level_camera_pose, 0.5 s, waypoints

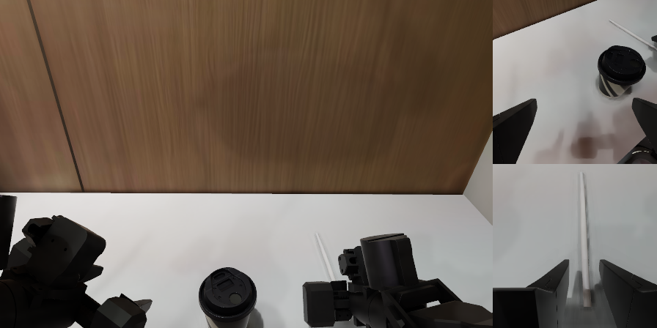R 192 497 374, -8 68 73, 100 2 9, 26. L -147 361 271, 41 61 68, 85 1 -53, 85. Camera 541, 2 53 85, 100 -4 0
R548624344492568573600502509026 L463590318541561568585501447085

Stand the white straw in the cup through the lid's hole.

R548632354492568573600502509025 L463590318541561568585501447086
